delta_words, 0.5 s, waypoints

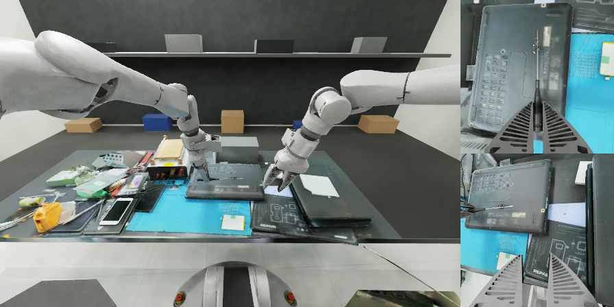R 156 444 526, -28 94 18, 96 27 6, 49. L -102 500 649, 14 98 16, 5 15 -99, 14. Base. Camera 580, 0 50 87, 100 0 0

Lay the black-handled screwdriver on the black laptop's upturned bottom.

R right 0 tipaway 0 open 1 L right 4 down 14 away 2 cw 2 close 5 B500500500
